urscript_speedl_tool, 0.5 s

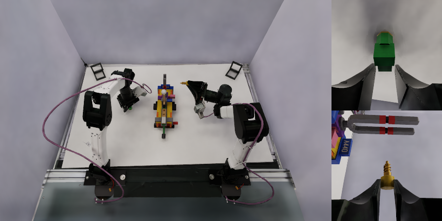R 116 758 607, -96 -4 28, 2 -100 -9, 21. L -251 925 574, 0 100 0, 56 0 -83, 34. Camera 961, -1 86 51, 100 1 0

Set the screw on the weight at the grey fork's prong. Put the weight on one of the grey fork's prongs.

speedl(in_tool([0.000, 0.000, 0.000, 0.00, 0.00, 0.00]), a=5) # right
rq_move(255) # right
speedl(in_tool([-0.004, -0.001, -0.002, 0.00, -0.01, -0.01]), a=5) # left
rq_move(255) # left
